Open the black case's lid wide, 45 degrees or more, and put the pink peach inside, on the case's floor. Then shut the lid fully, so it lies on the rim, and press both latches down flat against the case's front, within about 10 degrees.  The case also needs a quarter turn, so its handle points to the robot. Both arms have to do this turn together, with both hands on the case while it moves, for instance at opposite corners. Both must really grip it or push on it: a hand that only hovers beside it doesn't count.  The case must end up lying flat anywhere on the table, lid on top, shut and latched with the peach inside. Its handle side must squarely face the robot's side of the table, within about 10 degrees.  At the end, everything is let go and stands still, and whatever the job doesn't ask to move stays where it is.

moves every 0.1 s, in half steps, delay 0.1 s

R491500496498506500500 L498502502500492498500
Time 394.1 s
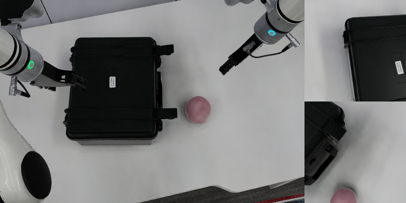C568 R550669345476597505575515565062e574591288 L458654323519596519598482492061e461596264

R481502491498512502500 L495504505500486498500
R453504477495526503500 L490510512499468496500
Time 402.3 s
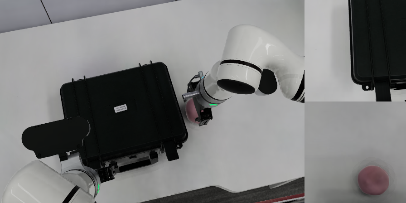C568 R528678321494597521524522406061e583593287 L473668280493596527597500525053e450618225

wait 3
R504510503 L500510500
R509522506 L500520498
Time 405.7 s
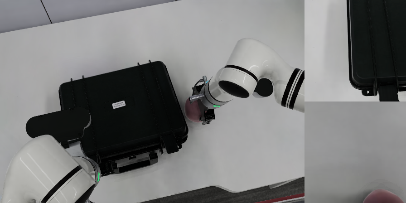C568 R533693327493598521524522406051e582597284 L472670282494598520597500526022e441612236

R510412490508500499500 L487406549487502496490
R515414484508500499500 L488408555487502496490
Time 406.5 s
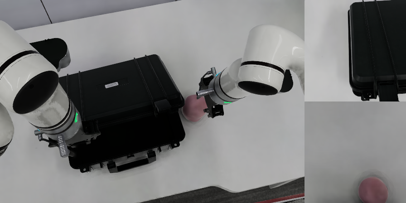C568 R534675323492596525524526407040e590592287 L469650293497600509597501526022e441598256

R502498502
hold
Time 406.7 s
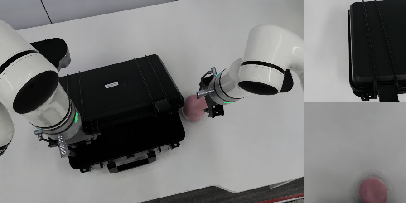C568 R534675324493596525524526407040e590592287 L469650293497600508596501526022e441598256

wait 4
R499512504500500500521 L504490509
R499526506498500500521 L505482515500502498490
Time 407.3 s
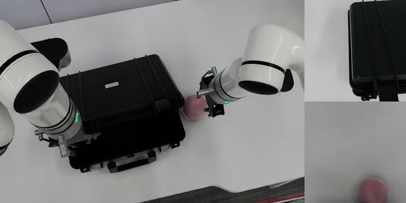C568 R534675324493596526524527407043e590592287 L469650293497600508596501526022e441597257

R492560509494500499514 L499466530496502497490
R490586512492500499500 L491456541492502497490e478430541
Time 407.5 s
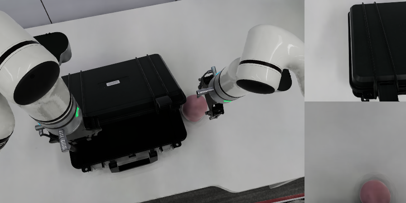C568 R534680326494597524524525406060e587594286 L469647295498600506597500525022e441593260

R486588510 L485444560491500496490e479406551
R484578507 L481438574489500496490
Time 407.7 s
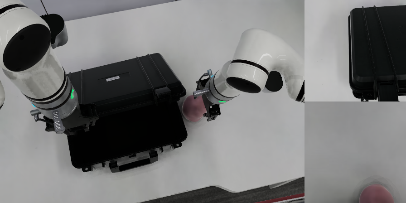C568 R534687327494597523524524406060e585595285 L468644299499600503597500525022e440588263

R487560506 L483446572492500497490
R489546504 L486456565494498497490
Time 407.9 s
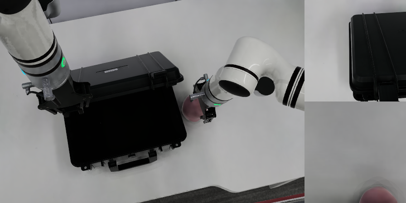C568 R533695329494597522524523406060e581597284 L466638306500600499597500524022e441579268

R491534506 L490472547494498497490
R491530504 L494480535
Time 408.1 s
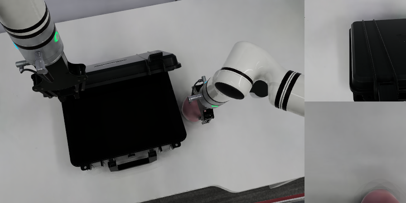C568 R533699330494597522524523406060e578598283 L465635311501600496597500524022e443572271

R491526504 L497490518e503468507
R491526504 L498494510e495478503
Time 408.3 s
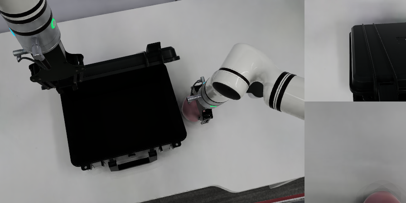C568 R533702331494597522524523406062e575599282 L464633314501600495597500525022e444568273

R492516501498500500478 L499496504
R492506499500500500477 L500496502
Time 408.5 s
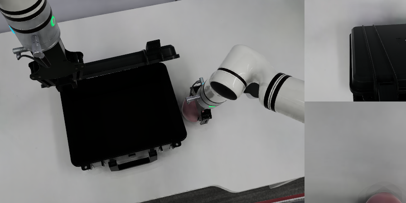C568 R533704331495598522524522406059e573599282 L464633314501600495597500525022e444567273

R492502499500498502481
R494502499500498502481
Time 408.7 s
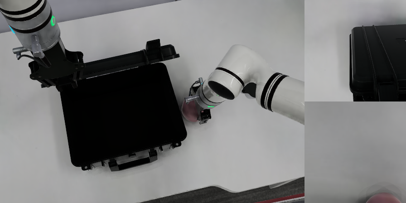C568 R532704331495597522525522406059e572599282 L464633314501600495597500525022e444567273

R494502497500500502481
R494502497
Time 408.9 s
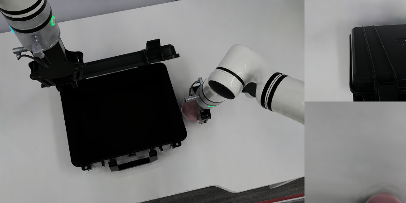C568 R532704331495597522525522406059e572599282 L464633314501600495597500525022e444567273

R494502497
R494502497
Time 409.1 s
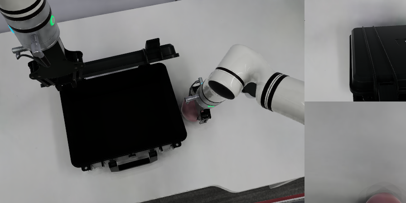C568 R532704331495597522525522406059e573599282 L464633314501600496597500525022e444567273

R494502497
R494502497
R494502497
R494502497
R494502497
R494488497
R494474497
R502452498
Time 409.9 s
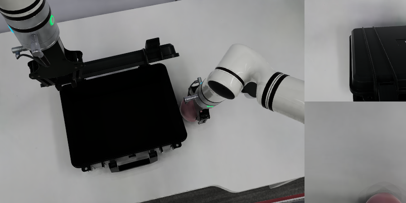C568 R531702331494597522525522406059e573599283 L464633314502600496597500525022e444567273

R508436499
R509422494504500501490
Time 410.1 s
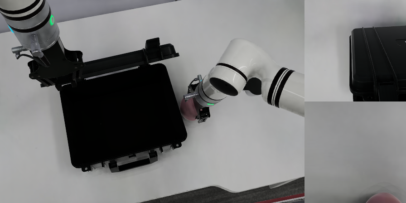C568 R531696330494598521525522406059e577597284 L464633314502600496597500525022e444567273

R513414486
R516414478506500499490
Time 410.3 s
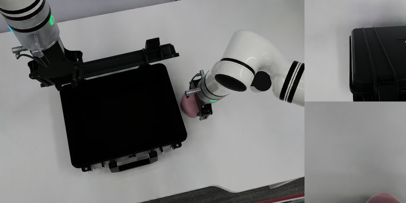C568 R531686328493597522524523406059e582595286 L464633314502600496597500525022e444567273

R516416477508500499490
R512438480506498501490
